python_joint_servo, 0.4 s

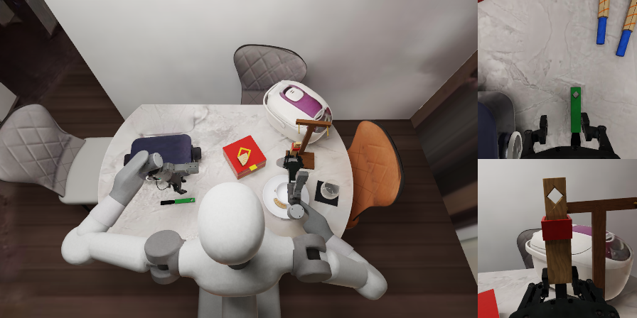R joints -13 51 -28 -120 28 -19 -45, 459 -245 206, 98 -2 20, -2 -100 -1, 28. L joints -55 74 55 -113 -14 42 -80, 339 254 121, 3 -32 -95, -99 -15 2, 46. Camera -95 -10 1202, 47 1 -88, 0 -100 -1
right.servo_j([-0.227, 0.885, -0.485, -2.102, 0.489, -0.327, -0.781])
right.gripper.move(0.028)
left.servo_j([-0.960, 1.286, 0.962, -1.977, -0.238, 0.734, -1.389])
left.gripper.move(0.046)

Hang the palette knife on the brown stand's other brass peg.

right.servo_j([-0.104, 0.785, -0.471, -2.040, 0.562, -0.137, -0.789])
right.gripper.move(0.006)
left.servo_j([-1.267, 1.329, 1.451, -2.110, 0.007, 0.833, -1.390])
